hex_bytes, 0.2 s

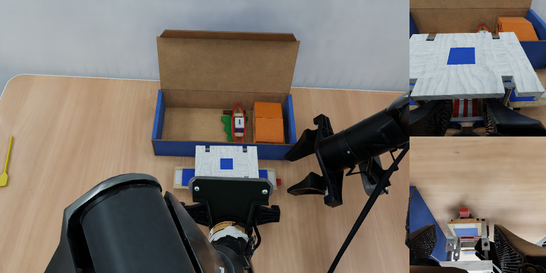R 159 593 321, -59 81 3, -6 -1 -100, 63. L 39 611 303, 4 52 85, 100 -1 -4, 33. Camera 655, 0 83 56, 100 0 0

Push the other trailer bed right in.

8008008008008008005C680E7FF6B5798805825AE8
